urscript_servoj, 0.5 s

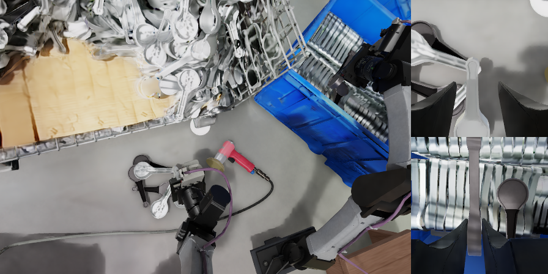R joints -29 130 124 -47 10 16, 478 -508 249, 43 -44 -79, -74 -67 -3, 16. L joints -45 107 34 24 -37 -30, 311 36 81, 80 6 -59, 3 -100 -5, 51. Camera 315 114 873, 12 -23 -97, -28 -94 19
servoj([-0.5086, 2.2710, 2.1612, -0.8237, 0.1755, 0.2779]) # right
rq_move(207) # right
servoj([-0.7825, 1.8597, 0.5991, 0.4187, -0.6524, -0.5315]) # left
rq_move(105) # left

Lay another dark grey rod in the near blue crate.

servoj([-0.5122, 2.3175, 2.0597, -0.7347, 0.1971, 0.3388]) # right
rq_move(255) # right
servoj([-0.7626, 1.9807, 0.5741, 0.5388, -0.6181, -0.4949]) # left
rq_move(115) # left
